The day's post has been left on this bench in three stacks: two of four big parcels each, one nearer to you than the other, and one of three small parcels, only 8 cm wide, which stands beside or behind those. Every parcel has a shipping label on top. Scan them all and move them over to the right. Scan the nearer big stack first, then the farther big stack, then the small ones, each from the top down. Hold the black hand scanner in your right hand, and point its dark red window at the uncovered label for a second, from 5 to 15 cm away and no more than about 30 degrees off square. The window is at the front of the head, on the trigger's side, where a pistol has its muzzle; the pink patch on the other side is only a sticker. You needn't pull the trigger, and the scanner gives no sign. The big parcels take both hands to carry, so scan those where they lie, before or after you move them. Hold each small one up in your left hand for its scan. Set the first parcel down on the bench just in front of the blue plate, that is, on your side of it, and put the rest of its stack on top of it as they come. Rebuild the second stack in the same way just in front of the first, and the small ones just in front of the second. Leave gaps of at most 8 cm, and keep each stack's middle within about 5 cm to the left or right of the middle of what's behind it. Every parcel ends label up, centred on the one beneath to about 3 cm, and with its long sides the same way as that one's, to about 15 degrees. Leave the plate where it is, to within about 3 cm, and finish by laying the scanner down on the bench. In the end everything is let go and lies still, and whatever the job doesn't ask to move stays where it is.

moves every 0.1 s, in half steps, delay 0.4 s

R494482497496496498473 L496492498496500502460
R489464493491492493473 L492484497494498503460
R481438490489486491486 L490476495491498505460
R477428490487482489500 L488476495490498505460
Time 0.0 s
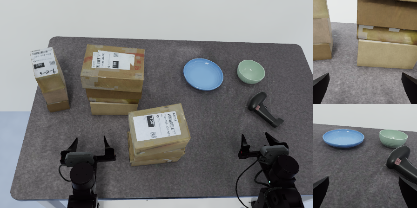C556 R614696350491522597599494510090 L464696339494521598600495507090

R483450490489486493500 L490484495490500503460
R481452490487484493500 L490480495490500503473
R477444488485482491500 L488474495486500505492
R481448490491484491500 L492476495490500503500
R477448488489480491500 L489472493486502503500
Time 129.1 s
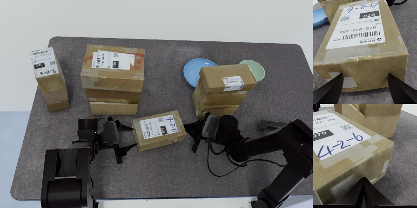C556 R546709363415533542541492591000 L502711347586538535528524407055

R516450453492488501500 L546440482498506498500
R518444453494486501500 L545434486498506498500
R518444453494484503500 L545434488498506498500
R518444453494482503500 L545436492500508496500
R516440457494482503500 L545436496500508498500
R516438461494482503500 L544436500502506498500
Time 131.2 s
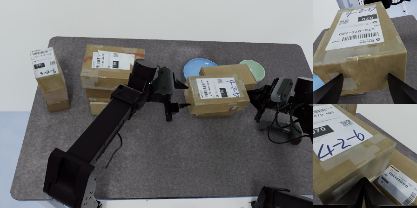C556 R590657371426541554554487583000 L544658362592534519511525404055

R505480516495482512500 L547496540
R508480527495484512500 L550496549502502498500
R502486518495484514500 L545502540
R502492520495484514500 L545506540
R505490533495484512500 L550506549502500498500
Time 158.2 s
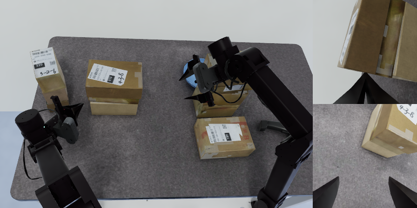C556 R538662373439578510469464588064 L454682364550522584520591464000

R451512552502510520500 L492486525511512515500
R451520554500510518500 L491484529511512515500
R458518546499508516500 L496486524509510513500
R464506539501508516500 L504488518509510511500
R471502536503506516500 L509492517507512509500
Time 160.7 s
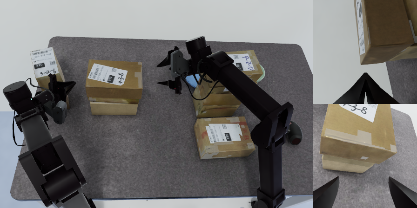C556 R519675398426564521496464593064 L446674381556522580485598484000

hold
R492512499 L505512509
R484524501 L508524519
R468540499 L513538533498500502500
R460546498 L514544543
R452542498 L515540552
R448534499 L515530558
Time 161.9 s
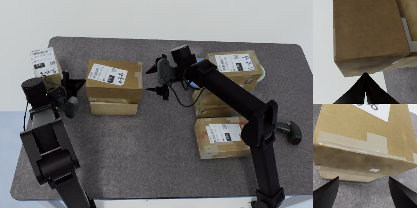C556 R508686397425564519495465594064 L452685393558523578484597483000

R477490492504496504500 L524496496
R477476492503494506500 L525486494498506496500
R479464490505494507500 L525476494498508496500
R479446488505494509500 L525460492498510496500
R479430488507494509500 L525448494500510496500
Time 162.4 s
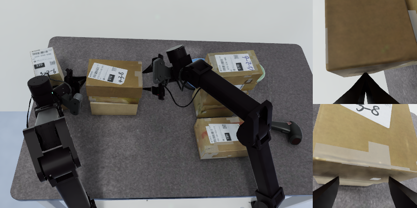C556 R506686398426564521497465594064 L452685396553524581483597483000

R479444488507494509500 L525462494502512496500
R479470486505494509500 L527486492501512494500
R479482486503492506500 L527496490501512494500
R479480486503494506500 L527496492501512494500
R479478486503494506500 L527494492502512496500
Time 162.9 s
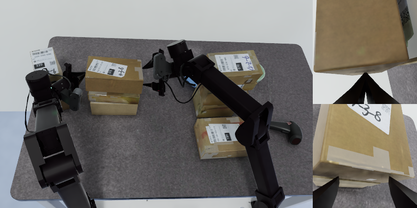C556 R506680399426563522497464593064 L452678396551525583483597481000

R479480488503494508500 L527494492502512496500
R481480488503494506500 L525494492502512496500
R481480488503494506500 L525494494500512496500
R481482488503494506500 L525494494500512496500
R483484488501494506500 L525496492500512496500
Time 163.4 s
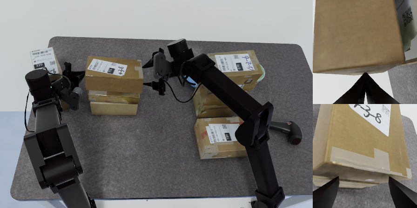C556 R506679399426563522497464593064 L452678396551525582483597481000

R483486488501494506500 L525496492500512496500
R483486488501494506500 L525496492500512496500
R483486488501494506500 L525498492500512496500
R483486488501494506500 L525496492500512496500
R483486488501494506500 L525496492500512496500
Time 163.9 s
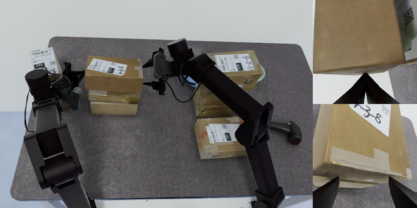C556 R505679399426563523497463593064 L452677396551525583483597481000

R483486488501494506500 L525498492500512496500
R483488488501494506500 L525498492500512496500
R483486488501494506500 L525498492500512496500
R483486488501494506500 L525498492500512496500
R483500488501494506500 L525510492500512496500
R483512488501494506500 L525522492500512496500
R483520490501494506500 L523530494500512496500
R483526488500494504500 L525532492498512496500
R483526488498494504500 L525528492498512496500
R483520488498494504500 L525524492500512496500
R487516489498494504500 L521518494500512496500
R491514489498496502500 L519514494499512494500
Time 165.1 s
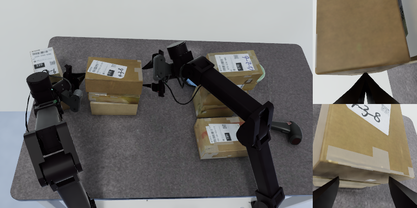C556 R505682399426563523497463593064 L452681396550525583483597482000

R497508490496496500500 L513508493497512494500
R503506492496498498500 L509506493497512494500
R509506493 L503506490496510496500
R514506495 L499504488498508498500
R518506496 L495504488
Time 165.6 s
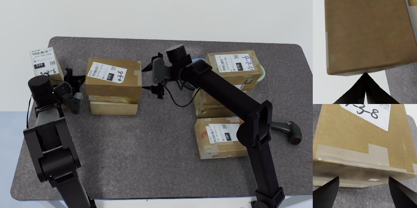C556 R505685399425562523497462593064 L451684397551524583483597483000

R522504498 L491504487
R524504502 L485502487
R524504504 L481502488
R520506504 L478504494500492504500
R518506506496504496500 L478504500500490504500
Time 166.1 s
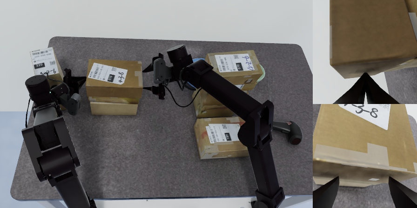C556 R506685398425562522496463593064 L452684395557523579484597483000

R517506508496504496500 L478504504500490504500
R518506506496504496500 L477504506500490504500
R516508505 L477504506500490504500
R515508507 L477504506500490504500
R514508505 L479504506500490504500
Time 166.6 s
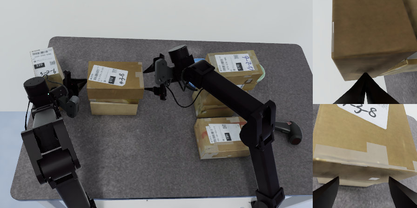C556 R507685397424562521495463593064 L453684392559522577485597483000

R514508505 L481504506500492504500
R514510505 L484506505498492504500
R511508507 L486506505498492504500
R510506505 L490506503
R506506505 L494502501
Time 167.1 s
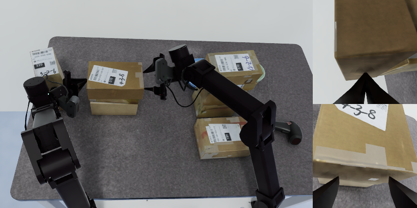C556 R507684397424562520495464593064 L453684392559522577485597484000

R504504504
R502502502
hold
hold
hold
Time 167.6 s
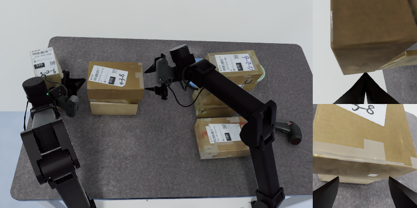C556 R508685398425563520495465593064 L451684393556524579484597483000

R496502498493492509500 L506500497502496498500
R492502495484484519500 L513502493504492498500
R488502497486486517500 L514500501504494498500
R484504497491494507500 L511496511
R477498490498496504500 L513498507
R477500486498494504500 L518502502
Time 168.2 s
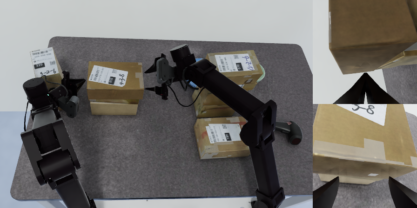C556 R508685398423562517494467594064 L451685392555523580484597483000

R479504486500492504500 L520502498
R475504484499490506500 L524500496
R475500486499490506500 L527498494498506496500
R479498488501492506500 L529496495498508496500
R479484486501492506500 L529486493500510496500
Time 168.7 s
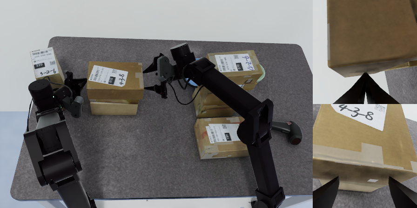C556 R506685398420559512493470595064 L453684393552522583484597484000

R479470486503492506500 L529476493500510496500
R479452484503492508500 L529458493501512494500
R479438484505492510500 L529446495503512494500
R479452484503492508500 L529462495502514496500
R479472484501492508500 L529482495500514496500
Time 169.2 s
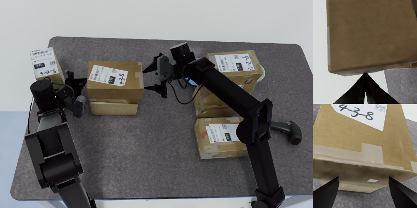C556 R506685398420559512492471595064 L453684393548524585484597482000

R479488484499492506500 L531494493500514496500
R477492484501492508500 L531492493502514496500
R479490484501490508500 L529490493504514496500
R479488484501490508500 L529490493504514496500
R479488484501492506500 L529490493502514496500
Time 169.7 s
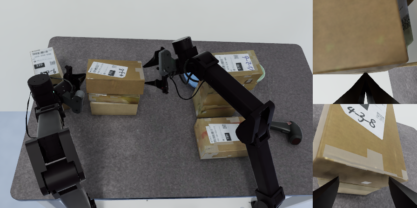C556 R506677398419558513493469595064 L452678394547524585485597481000

R479488484499492506500 L529494493502514496500
R481490484499492506500 L527494492500514496500
R481490484499492506500 L527494492500514496500
R481490484501492506500 L527496492500514496500
R481490484501492508500 L527496492502514496500
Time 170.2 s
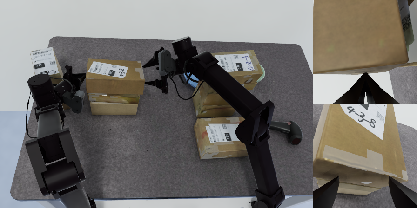C556 R506678399419558513493469595064 L453677394547523585484597482000

R481490484501492508500 L529496493502514496500
R482488482499492506500 L527496492502514496500
R482488482499492506500 L529498493500514496500
R483488482499492506500 L529498493500514496500
R482490482499492506500 L527498492500512496500
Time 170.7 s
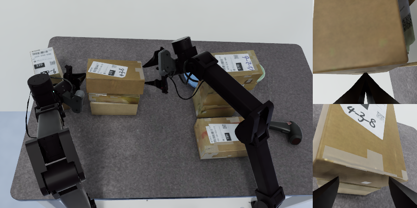C556 R506678399419558513493469595064 L453677394547523585484597482000

R482490482499492506500 L527498492500512496500
R482502482499492506500 L527510492500512496500
R481516484499492506500 L527522492500512496500
R481524484499492506500 L525530492498512496500
R481532484498494504500 L527536492499514494500
R485540485496496500500 L529532491499514494500
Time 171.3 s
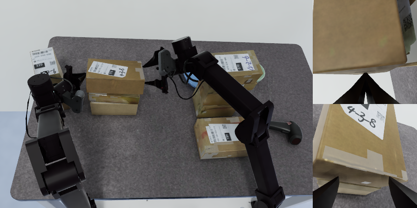C556 R506678399419558513493469595064 L453677394547523585484597483000

R487546485494496497500 L533532489497516494500
R493548485490498495500 L529528489493516493500
R497550488489500491500 L525528490493516491500
R503548488487504489500 L519526490491514491500
R507544491487506487500 L513522491491512491500
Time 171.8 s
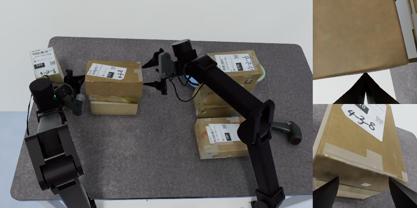C556 R505679399417554513492466594064 L452681394546521586483597486000

R511528493491504491500 L505510490494510495500
R514520495495502493500 L499508488496508498500
R516516497495502493500 L493506487
R522508500497502494500 L489502485
R528504502497504494500 L485498483
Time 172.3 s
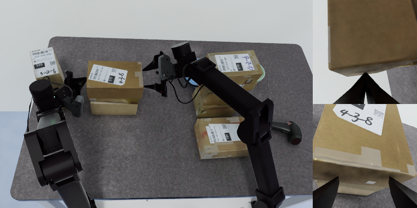C556 R506683399418556512493469595064 L452684394550521584484598485000

R524504502496504496500 L483500488496494500500
R516506501 L480504498498490502500
R514506503 L478508502498490502500
R514504505 L478508504498490502500
R514504505 L478506504498490502500
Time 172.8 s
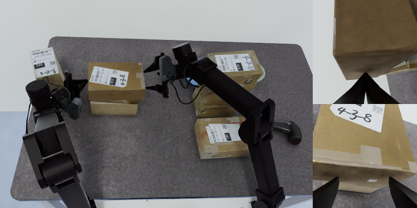C556 R507684398419557511492470595064 L454683391556521580485598485000

R514504505 L478506504498488502500
R512504505 L480506504498490502500
R511506507 L482506504498490502500
R509508507 L482506504498490502500
R507506507 L488504505498492502500
R506504505 L492502503
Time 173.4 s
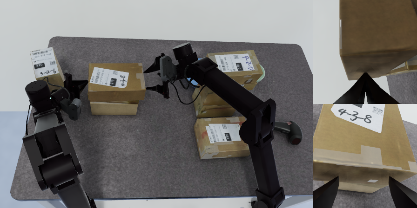C556 R508684397418557510491471595064 L454682390557520580485598485000

R502502502 L496502502
hold
hold
hold
hold
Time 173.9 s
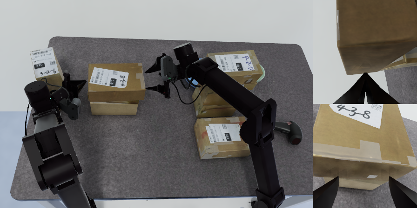C556 R509684397419558511492472596064 L452683391553522582485598484000

R499498514514496497488 L504494500502496500500
R497496530527494494488 L508490499502492500500
R490500525522494496494 L511492509502494500500
R485510511508498497500 L510496519
R480510498502498500500 L511500515
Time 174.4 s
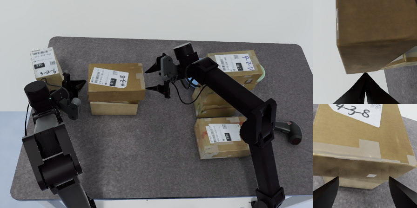C556 R509684398420559511492471595061 L452683391553522582485598483000

R477506492500496500500 L513498507
R477504492500492502500 L518498502
R475506488500490504500 L524500498
R475504486501490506500 L526496496
R477500486501490506500 L528494497500508498500
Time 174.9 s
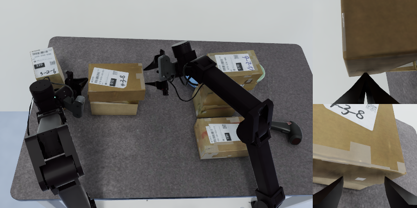C556 R507683401420558516489461591053 L454682392550522584486598483000

R479486486501490506500 L529484495500510498500
R479472484503490506500 L529474493502510498500
R480454478503490508500 L529456487504512498500
R478438472505490510500 L528444482504512498500
R478450472503490510500 L527458486504514498500
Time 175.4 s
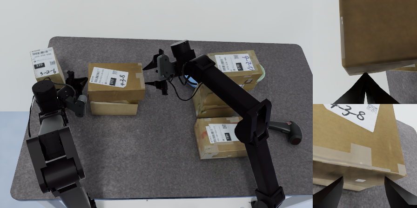C556 R506683401420559515489461591053 L453682393545523586486597482000

R476464474503490510500 L525480492502514498500
R476478478501490508500 L525492494502514498500
R476482480501490508500 L527492494504514498500
R476480480501490508500 L525490494506514499500
R476482482501490508500 L525488494506514499500
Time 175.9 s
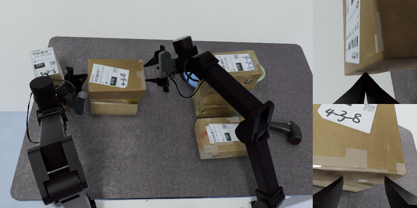C556 R507677400420558516489459591053 L454675391544523587486597482000

R478486482501490508500 L525490494504514498500
R480490482499490508500 L527494492502514498500
R480492482499492508500 L527494492502512498500
R482492482499492506500 L525496492500512498500
R482488482499492506500 L525496492500512498500
